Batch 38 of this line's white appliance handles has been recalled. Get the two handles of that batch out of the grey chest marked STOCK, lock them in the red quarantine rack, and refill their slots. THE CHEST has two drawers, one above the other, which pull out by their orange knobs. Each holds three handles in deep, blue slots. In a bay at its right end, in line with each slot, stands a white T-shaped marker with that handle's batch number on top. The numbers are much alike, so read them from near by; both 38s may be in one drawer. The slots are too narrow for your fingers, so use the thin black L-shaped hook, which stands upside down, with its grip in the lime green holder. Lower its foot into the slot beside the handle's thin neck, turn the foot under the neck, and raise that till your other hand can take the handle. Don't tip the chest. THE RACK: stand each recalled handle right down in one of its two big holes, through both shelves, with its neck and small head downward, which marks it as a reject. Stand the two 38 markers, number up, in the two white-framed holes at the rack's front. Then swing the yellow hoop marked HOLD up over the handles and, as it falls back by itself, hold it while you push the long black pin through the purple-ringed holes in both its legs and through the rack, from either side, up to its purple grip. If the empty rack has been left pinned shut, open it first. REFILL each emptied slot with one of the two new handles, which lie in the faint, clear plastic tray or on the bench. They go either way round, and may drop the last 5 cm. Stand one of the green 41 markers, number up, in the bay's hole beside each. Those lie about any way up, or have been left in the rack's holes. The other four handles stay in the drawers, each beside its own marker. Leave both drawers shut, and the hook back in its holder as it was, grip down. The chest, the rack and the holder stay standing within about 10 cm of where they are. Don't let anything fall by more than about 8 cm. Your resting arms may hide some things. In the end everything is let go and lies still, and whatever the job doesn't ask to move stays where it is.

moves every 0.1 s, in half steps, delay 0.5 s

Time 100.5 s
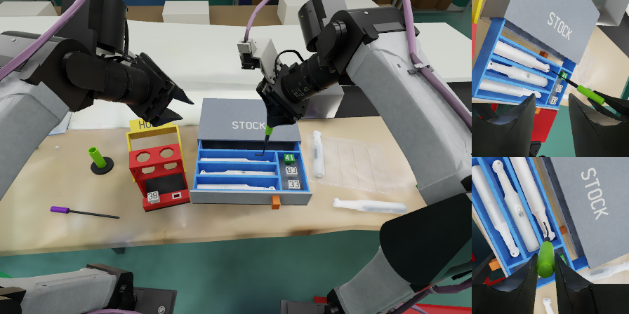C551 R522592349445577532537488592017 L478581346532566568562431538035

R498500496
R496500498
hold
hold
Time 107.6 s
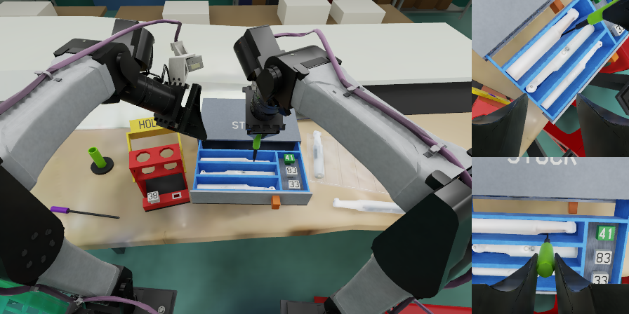C551 R518605353499582558600502500017 L485601348569567528564461434052

R529426506509516511490 L514540501527548482500
R525424506511514515490 L514540501526546480500
R520424504510514519490 L514536503528542478500
R518424504510514519490 L516534503530540475500
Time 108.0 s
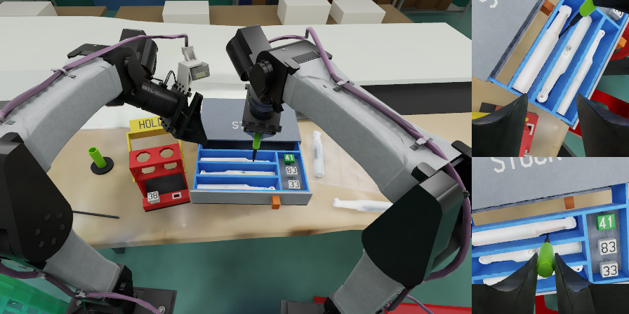C551 R518605353507583556598503482017 L486605350576561519545470416052

R519430492514514521490 L522534502530538475500
R520436480516514521490 L530536503532536473500
R516434473518514521490 L538538503522526478500
R513428469520514522490 L544536494511518483500
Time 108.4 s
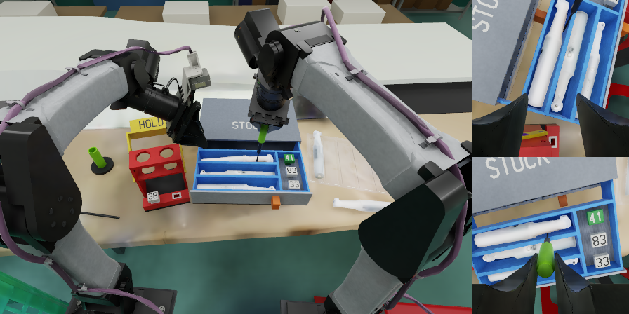C551 R522599353508584554597505477017 L488608352583554511524482405052

R512432471520512520490 L543534486497512488500
R510448477515510517490 L534532477489508491500
R508452479515510515490 L520528478485506493500
R508452479515510515490 L512526477483504493500
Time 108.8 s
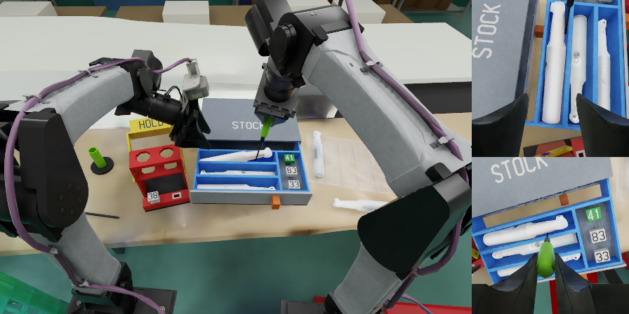C551 R523593353505583555595512472017 L491611355590544506505502400052

R508448479517512517490 L510522479485504493500
R510446479517512517490 L510522479485504493500
R509458485513510513490 L510524481488504495500
R507470489511508509490 L509520485490504495500
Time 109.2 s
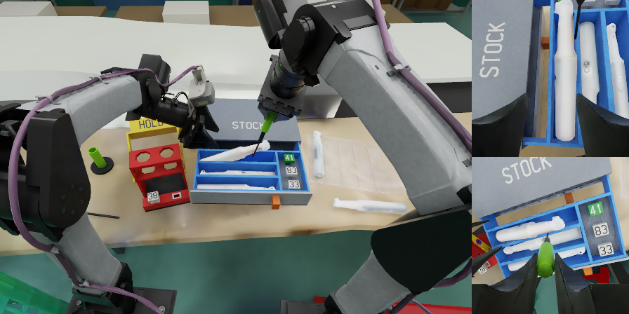C551 R523589351503581558593519470017 L495613356591542505502508400052

R507476493509506507490 L507514491494502497500
R507476493509506507490 L504508496
R507474493509504507490
R507474493509504507490
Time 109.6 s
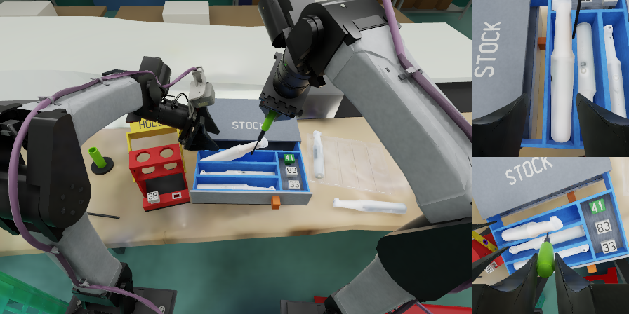C551 R524587349502580560592523467017 L495614355591541503502505400052

R507474493509504507490
R505474494509504507490
R505474494509504507490
R505476492509504507490
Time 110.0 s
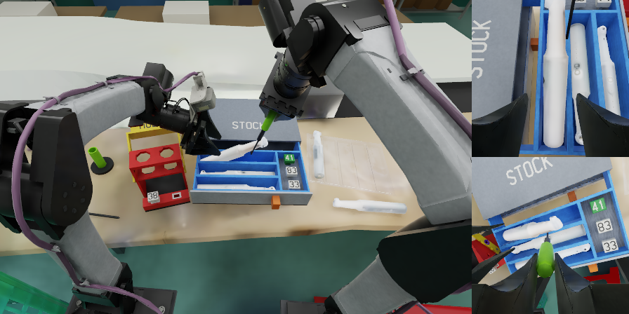C551 R524587349502580560591523466017 L496616353592539501501501400052

R505478492508504505490
R505486494
R504494500
R504502502
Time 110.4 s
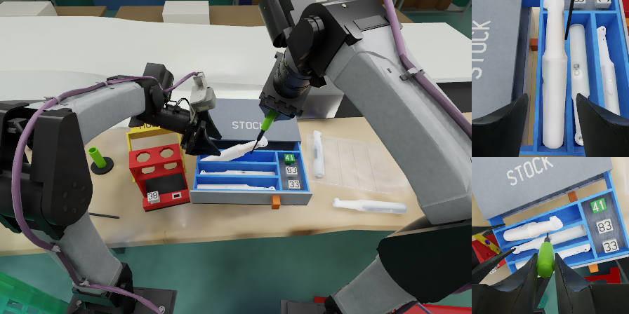C551 R523586349501580560591524466017 L496616353592539501501501400052

R502504502
R502504502
R502502504
R504502504
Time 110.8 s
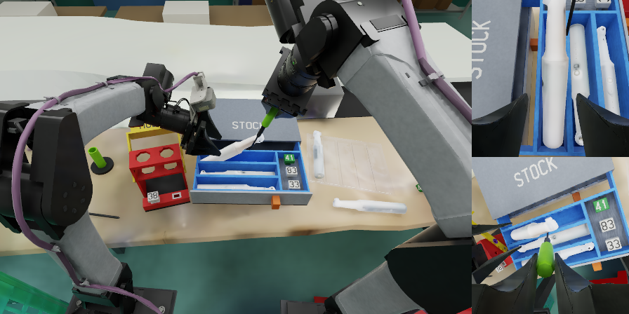C551 R524583348499577563590529466017 L496616353592539501501501400052

R502502504
hold
hold
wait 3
L510502499
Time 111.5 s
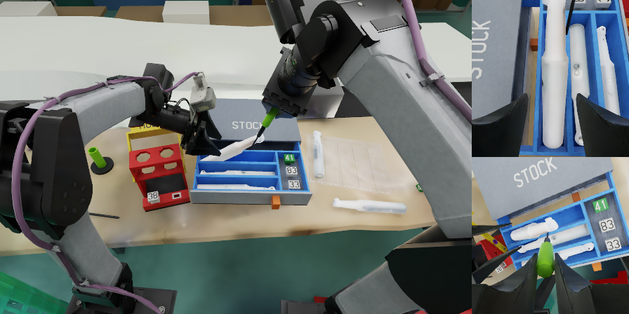C551 R524583348500577563590528466017 L496616353592539501501501400052

L520506496500502498500
L526508494
L526508494
L516506495
L514506495
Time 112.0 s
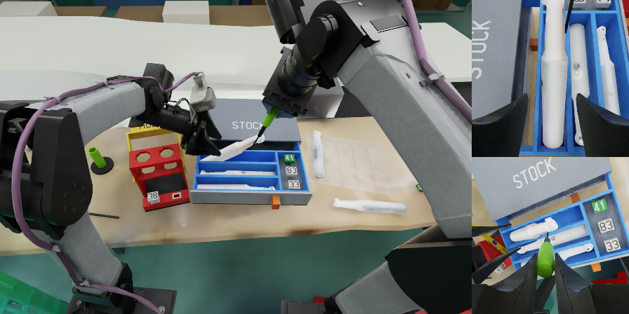C551 R524583348500577564590528465017 L496616353592539501501501400052

L512504499
L514504499
L510502497
L508502499
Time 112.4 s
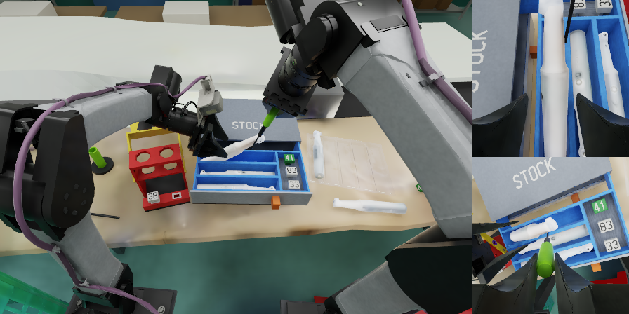C551 R524583348500577564590528465017 L501617353593538500499503400052

L510502501
L512504501
L508504499
L502504498
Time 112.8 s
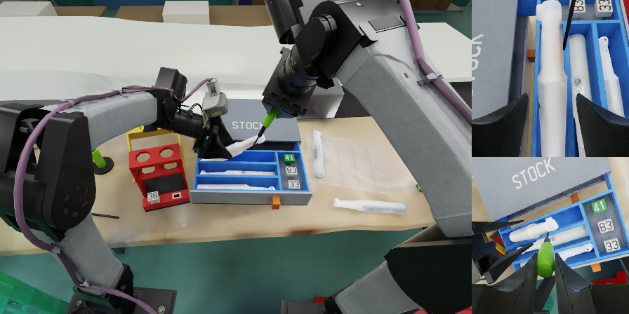C551 R524584349501577563590528465017 L504619353593537499499502400052

L500502500
hold
hold
hold
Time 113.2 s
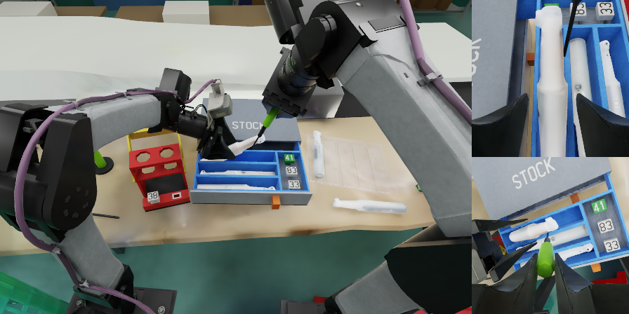C551 R524584349501577563590528465017 L506619353593537499499501400052

hold
hold
hold
L498496500
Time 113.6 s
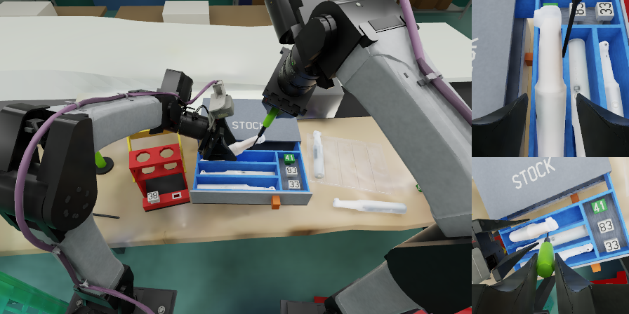C551 R524584349501577563590528465017 L506620352593538499499500400052

hold
L500496500
L500496500
L500496500
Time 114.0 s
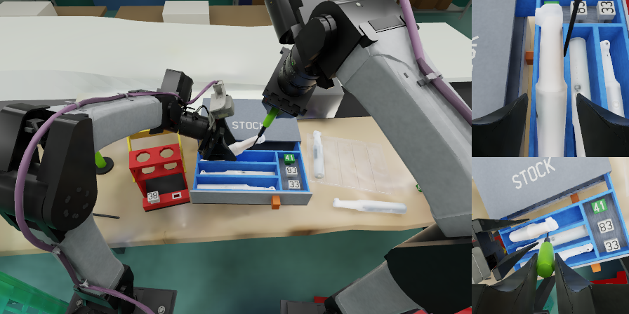C551 R524584349501577563590528465017 L506620352592538500500500400052

L500496500502502500460
L500496500502502500460
L500496500502502500465
L500496500502500500470
L500496502502500500469
L500496500502500500469
R505498486 L500496500
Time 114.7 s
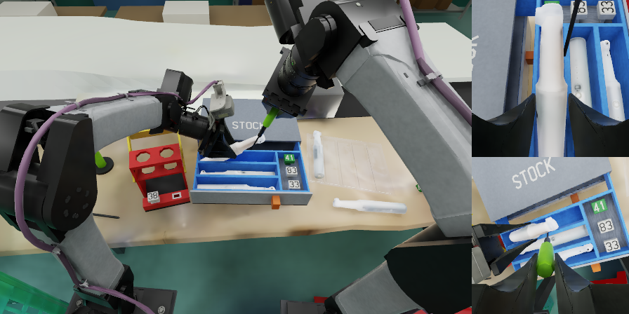C551 R524584349501577563590528465017 L506620352592538500500500400031

R510496473502498502490
R512492457
R513482445
R523452458506500501490
R530434473
R551446488501496494490
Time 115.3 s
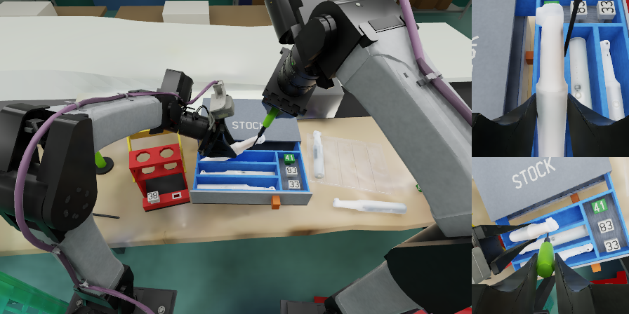C551 R524584348501578563590528465017 L506620352592538500500500400031

R570472494499488488490
R585504487490482481490
R585510481488476479490
R584512475486474479490
